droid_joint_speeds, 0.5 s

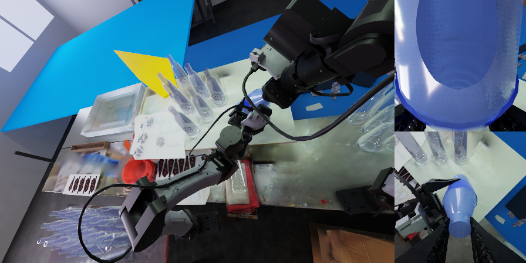R joints 40 87 110 -78 3 5, 272 -91 330, 46 33 -82, 56 -83 -2, 30. L joints -56 94 48 43 -24 34, 327 -49 227, 84 -54 -6, -47 -68 -56, 67. Camera 3 -1 702, 50 28 -82, -13 -91 -39

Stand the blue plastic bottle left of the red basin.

[0.03, 0.02, 0.06, -0.07, 0.07, -0.06, 0.75, -0.01, 0.00, 0.01, -0.03, -0.01, -0.01, 0.71]
